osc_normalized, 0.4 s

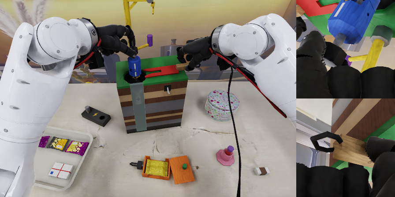R 584 -130 291, -5 42 -90, -99 -14 -1, 15, tips -26 -131 204, -15 -145 199, -30 -119 117, -5 -123 123, 0 -119 94. L 565 40 373, 9 -80 -59, 99 14 -3, 24, tips -3 122 219, 1 150 206, -11 112 130, -3 124 111, 16 121 105. Camera 71 -10 673, 69 2 -72, -2 -100 -4

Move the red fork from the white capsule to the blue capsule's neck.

[0.000, 0.000, 0.000, 0.000, 0.000, 0.000, 1.00, 0.000, 0.000, 0.000, 0.000, 0.000, 0.000, 0.000, 0.000, 0.000, 0.000, 0.000, 0.000, 0.000, 0.000, 0.000, 0.004, 0.003, -0.348, 0.000, 0.000, 0.000, 1.00, 0.000, 0.000, 0.000, 0.000, 0.000, 0.000, 0.000, 0.000, 0.000, 0.000, 0.000, 0.000, 0.000, 0.000, 0.000]
